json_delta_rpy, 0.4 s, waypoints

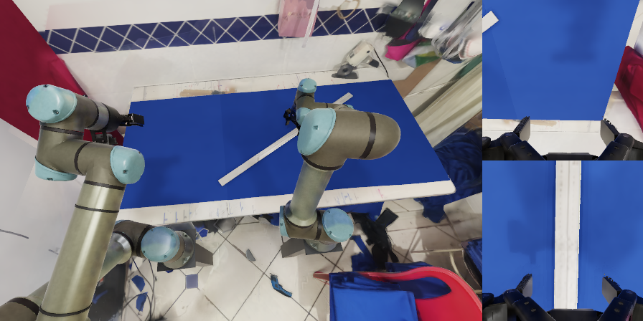R 545 -306 55, -1 0 -100, -86 -52 0, 87. L 367 380 435, 50 -1 -87, 1 100 -1, 87. Camera -123 30 1021, 47 -3 -88, -10 -99 -2

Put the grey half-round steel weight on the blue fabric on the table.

{"right": {"position": {"x": -53.5, "y": 114.5, "z": 9.3}, "rotation": {"roll": -0.1, "pitch": 0.1, "yaw": 9.9}, "grip": 1.00}}
